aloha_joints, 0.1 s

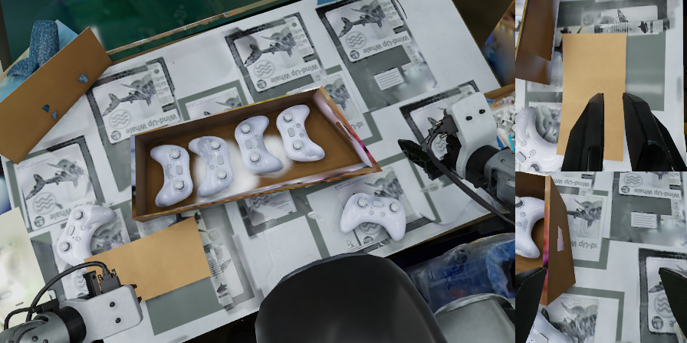R joints 3 -59 -43 -32 79 72 -1, 255 -269 173, 73 13 -67, 15 -99 -2, 80. L joints 42 75 46 -23 -24 -3 -72, 157 231 141, 17 -52 -84, -98 -5 -17, 14. Camera 113 56 771, 26 -9 -96, -30 -95 0
[0.733, 1.317, 0.806, -0.410, -0.424, -0.051, -1.264, 0.17, 0.047, -1.031, -0.747, -0.561, 1.381, 1.264, -0.020, 0.98]

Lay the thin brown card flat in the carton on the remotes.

[0.579, 1.402, 0.367, -0.231, -0.340, -0.185, -1.084, 0.32, 0.047, -1.031, -0.747, -0.561, 1.381, 1.264, -0.020, 1.00]
